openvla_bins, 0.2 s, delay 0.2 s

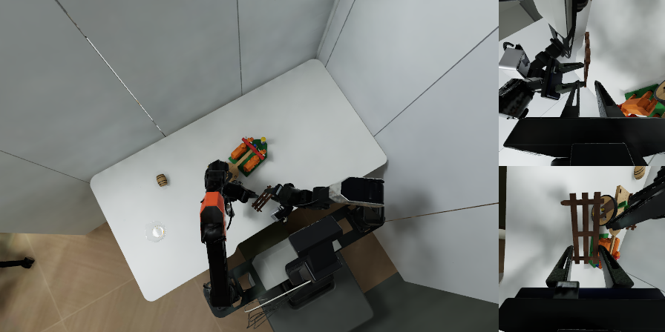R 81 115 1359, -65 -3 76, -59 -60 -53, 41. L 20 111 1342, 83 22 52, -44 -31 84, 25. Camera 1462, 0 -22 -98

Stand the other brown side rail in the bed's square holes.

128 128 128 128 128 128 0 131 129 131 130 128 129 70
